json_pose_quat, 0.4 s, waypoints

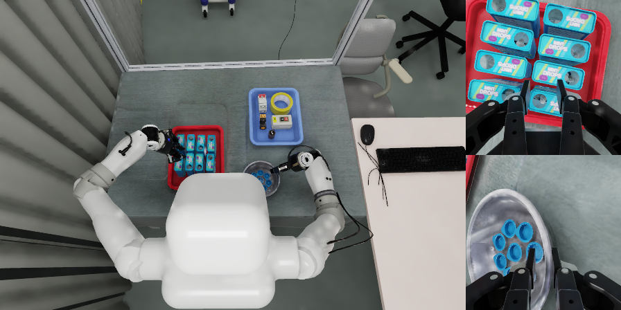R 382 -220 40, 1 63 -78, 44 -70 -56, 20. L 427 181 151, 7 -42 -91, -99 -17 0, 35. Camera -16 -39 1252, 36 1 -93, -1 -100 -1
{"right": {"position": [0.382, -0.220, 0.040], "rotation": [0.322, -0.920, -0.209, -0.080], "gripper": 0.020}, "left": {"position": [0.427, 0.181, 0.151], "rotation": [0.141, 0.747, -0.629, 0.164], "gripper": 0.035}}

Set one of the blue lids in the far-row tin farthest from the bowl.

{"right": {"rotation": [0.322, -0.920, -0.210, -0.080], "gripper": 0.007}, "left": {"position": [0.427, 0.182, 0.151], "rotation": [0.140, 0.747, -0.629, 0.165], "gripper": 0.034}}
